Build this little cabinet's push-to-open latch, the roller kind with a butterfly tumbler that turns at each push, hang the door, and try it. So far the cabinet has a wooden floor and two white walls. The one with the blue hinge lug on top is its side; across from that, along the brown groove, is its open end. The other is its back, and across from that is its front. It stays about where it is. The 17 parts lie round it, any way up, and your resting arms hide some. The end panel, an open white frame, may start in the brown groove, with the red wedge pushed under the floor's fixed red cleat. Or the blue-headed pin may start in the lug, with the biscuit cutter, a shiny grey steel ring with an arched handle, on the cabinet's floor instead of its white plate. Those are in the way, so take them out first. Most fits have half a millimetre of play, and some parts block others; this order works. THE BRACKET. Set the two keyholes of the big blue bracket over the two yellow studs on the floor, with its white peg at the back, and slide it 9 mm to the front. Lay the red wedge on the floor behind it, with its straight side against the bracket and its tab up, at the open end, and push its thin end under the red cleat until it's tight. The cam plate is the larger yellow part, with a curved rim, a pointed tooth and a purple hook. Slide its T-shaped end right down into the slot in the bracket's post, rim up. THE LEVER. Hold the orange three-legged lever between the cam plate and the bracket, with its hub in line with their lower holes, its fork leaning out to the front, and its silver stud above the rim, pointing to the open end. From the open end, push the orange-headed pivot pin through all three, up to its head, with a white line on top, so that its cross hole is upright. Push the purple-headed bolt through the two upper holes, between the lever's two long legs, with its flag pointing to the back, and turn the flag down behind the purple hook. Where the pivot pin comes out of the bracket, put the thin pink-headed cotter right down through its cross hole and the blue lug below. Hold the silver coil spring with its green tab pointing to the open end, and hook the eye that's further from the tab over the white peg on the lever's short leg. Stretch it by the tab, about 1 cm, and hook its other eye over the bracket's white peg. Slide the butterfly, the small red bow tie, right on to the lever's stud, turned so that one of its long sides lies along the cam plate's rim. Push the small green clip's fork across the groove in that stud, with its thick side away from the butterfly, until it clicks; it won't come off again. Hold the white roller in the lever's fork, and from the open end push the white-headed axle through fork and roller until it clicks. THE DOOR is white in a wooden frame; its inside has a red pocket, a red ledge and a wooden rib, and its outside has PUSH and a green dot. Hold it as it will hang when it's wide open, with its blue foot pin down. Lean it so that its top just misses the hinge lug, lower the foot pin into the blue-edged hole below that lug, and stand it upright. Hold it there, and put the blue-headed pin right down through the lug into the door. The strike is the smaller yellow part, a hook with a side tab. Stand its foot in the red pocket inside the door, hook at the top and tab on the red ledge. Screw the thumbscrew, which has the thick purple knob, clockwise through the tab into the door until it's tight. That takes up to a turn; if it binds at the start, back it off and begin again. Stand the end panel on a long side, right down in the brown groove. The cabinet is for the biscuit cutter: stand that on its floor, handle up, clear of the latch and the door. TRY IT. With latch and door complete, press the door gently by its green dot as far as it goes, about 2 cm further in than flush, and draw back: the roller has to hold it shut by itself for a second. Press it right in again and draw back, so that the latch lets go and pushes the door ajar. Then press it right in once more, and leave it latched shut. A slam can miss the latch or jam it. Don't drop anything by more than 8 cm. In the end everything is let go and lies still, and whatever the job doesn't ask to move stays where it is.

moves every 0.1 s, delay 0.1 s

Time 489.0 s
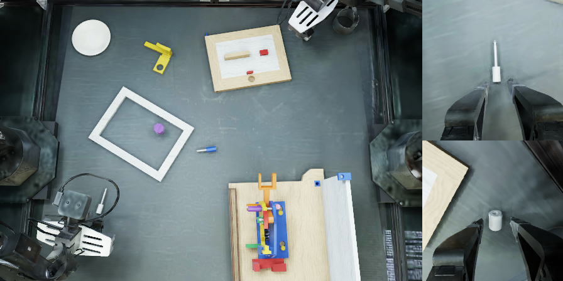C578 R563707367500600502571499570032 L436706252512587548597500477023

R504503496
R504503496
R504503496
R504503496
R504503496
R505503496
R504503496
R504503496
R504503496
R504503496
R504503496
R504505496 L500503502
R504507495 L501506503499500500500
R504506495 L501505503
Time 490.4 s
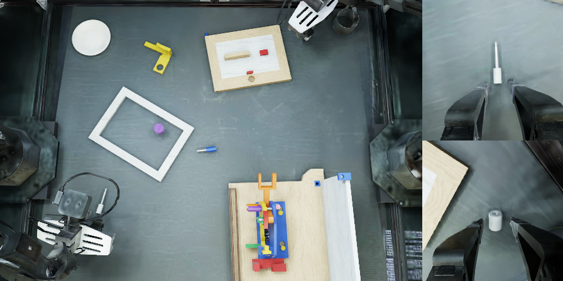C578 R563708367500600502571499570032 L436707253511587548597500477023

R504508495 L502505503
R504509496 L501506504499500501500
R504509495 L501505503
R504506495498500499495 L501506503
